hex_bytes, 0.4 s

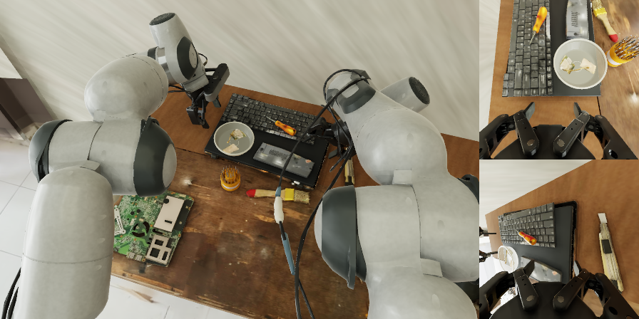R 225 884 585, -44 88 17, 82 47 -33, 89. L -85 904 714, 30 95 -13, -38 0 -93, 88. Camera 941, 0 85 53, 100 0 0

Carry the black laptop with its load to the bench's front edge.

82085F8E88008008000187AF7F88DB80080080002D
